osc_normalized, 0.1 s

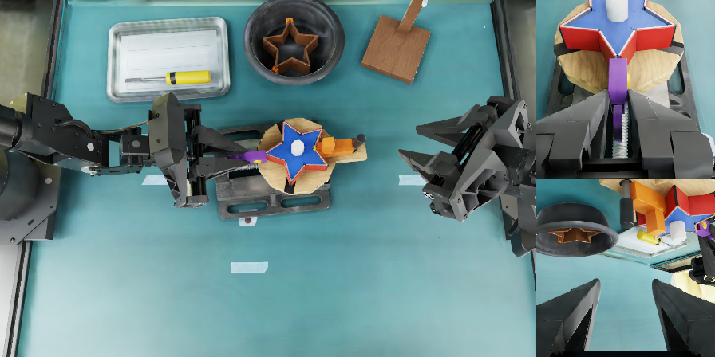R 18 -177 198, 42 59 -69, -77 63 8, 35. L 32 54 89, 10 -89 -45, -99 -11 -1, 13. Camera -139 0 674, 23 2 -97, 0 -100 -2

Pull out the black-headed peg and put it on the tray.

[0.010, 0.044, -0.070, -0.006, 0.006, -0.003, 0.06, 0.000, 0.000, 0.000, 0.000, 0.000, 0.000, 1.00]
